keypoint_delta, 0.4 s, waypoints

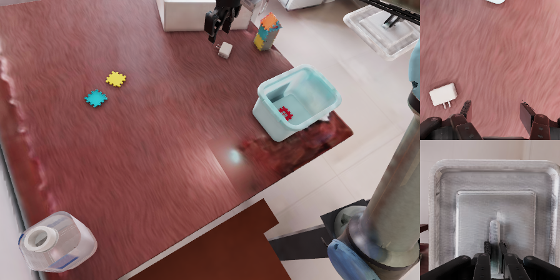R 625 404 659, 1 100 2, 59 1 -81, 13. L 118 516 629, 0 100 1, -64 1 -77, 65. Camera 686, 16 88 46, 98 -17 0

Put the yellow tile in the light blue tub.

R500500500507500490493500510 L303575483513500495486501503
